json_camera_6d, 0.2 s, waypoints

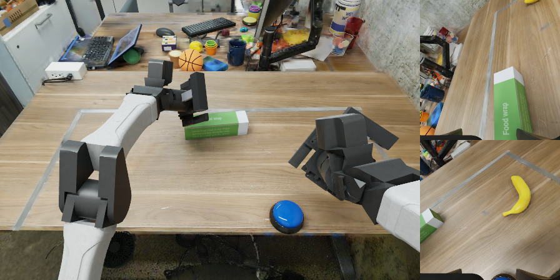R 230 70 595, 26 -12 96, 79 59 -15, 74. L -26 -103 810, 76 -4 65, 11 99 -7, 74. Camera 649, 0 -69 -73
{"right": {"position": [0.230, 0.070, 0.595], "rotation": [0.547, -0.800, -0.246, 0.795, 0.589, -0.146], "gripper": 0.074}, "left": {"position": [-0.026, -0.103, 0.810], "rotation": [0.639, -0.128, -0.759, 0.110, 0.991, -0.075], "gripper": 0.074}}

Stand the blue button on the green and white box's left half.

{"right": {"position": [0.220, 0.091, 0.588], "rotation": [0.367, -0.889, -0.275, 0.919, 0.392, -0.039], "gripper": 0.074}, "left": {"position": [-0.041, -0.095, 0.775], "rotation": [0.677, -0.280, -0.680, 0.201, 0.960, -0.195], "gripper": 0.074}}
